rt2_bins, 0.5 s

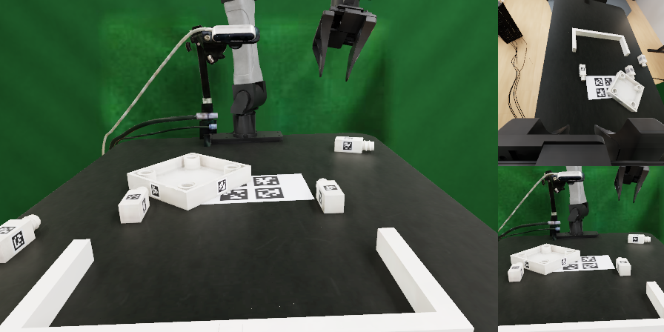R 211 183 187, 62 -20 -76, -9 -98 19, 50. Camera 982 -15 251, -95 2 -31, 3 100 -3

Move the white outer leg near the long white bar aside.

0 98 123 114 104 91 139 82
